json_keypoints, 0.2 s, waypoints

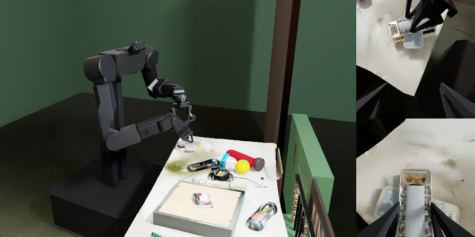R 471 70 51, 35 50 -79, 82 -57 0, 45. L 362 192 111, 40 -50 -77, -78 -63 0, 75. Base. Camera 1230 -1481 803, -44 83 -34, 88 47 0
{"right": {"points": [428.7, 10.0, 146.2, 444.0, 88.8, 51.4, 497.2, 51.9, 51.4]}, "left": {"points": [313.0, 251.6, 203.6, 324.8, 162.4, 111.2, 398.4, 221.9, 111.5]}, "base": [0.0, 0.0, 0.000]}

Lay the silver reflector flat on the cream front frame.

{"right": {"points": [427.8, 10.6, 142.8, 447.3, 86.5, 47.9, 492.0, 55.5, 48.0]}, "left": {"points": [313.1, 251.5, 203.6, 324.4, 162.0, 111.1, 398.8, 222.3, 111.5]}}
